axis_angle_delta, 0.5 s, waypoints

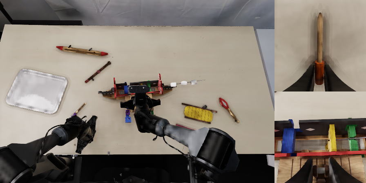R 290 -22 92, 64 5 -77, 8 -100 0, 20. L 129 197 16, 0 0 -100, 93 -36 0, 10. Camera 7 2 933, 34 -2 -94, 0 -100 2

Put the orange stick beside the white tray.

right position: 0.1 0.0 0.0; rotation: -0.05 0.98 -0.20 0.4; gripper: 0.0
left position: 0.0 -0.1 2.2; rotation: 0.12 0.36 0.92 0.6; gripper: 0.0
